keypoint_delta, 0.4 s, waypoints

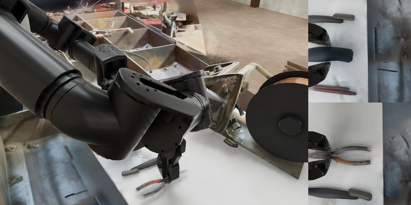R 41 617 572, -1 100 -2, -55 1 83, 18. L -96 612 707, 1 100 1, -53 -1 85, 37. Camera 641, 0 52 86, 100 0 0

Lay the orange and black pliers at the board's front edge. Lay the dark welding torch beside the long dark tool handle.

R499508500490500515509500485 L498509498520500468480499532
